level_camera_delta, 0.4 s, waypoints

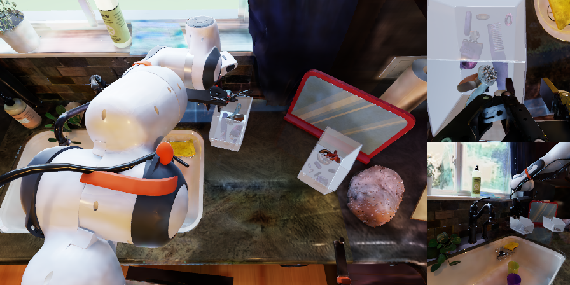R -5 724 531, 9 100 -2, -96 9 25, 37. Camera 850, -1 88 47, 100 1 0

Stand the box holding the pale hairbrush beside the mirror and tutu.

R506532501499499500499
